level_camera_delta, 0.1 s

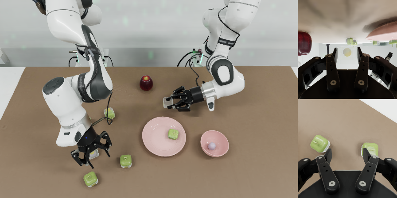R -166 773 275, 31 89 -34, -80 4 -60, 68. L 116 811 574, -92 38 -9, 9 -2 -100, 45. Camera 880, 2 81 59, 100 -2 0

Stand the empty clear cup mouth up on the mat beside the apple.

R483509470497506502501 L481509519502506499475
